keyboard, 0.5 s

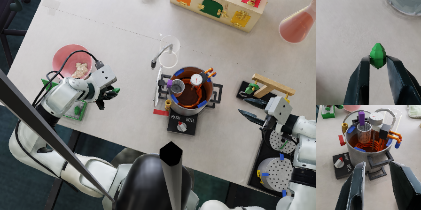R 232 725 142, -78 42 46, 51 0 86, 26. L -136 823 207, 51 84 20, 53 -13 -84, 18. Camera 936, 0 98 20, 100 0 0

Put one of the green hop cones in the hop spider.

L> d51 r34 w19 i3 e9 l3 x12
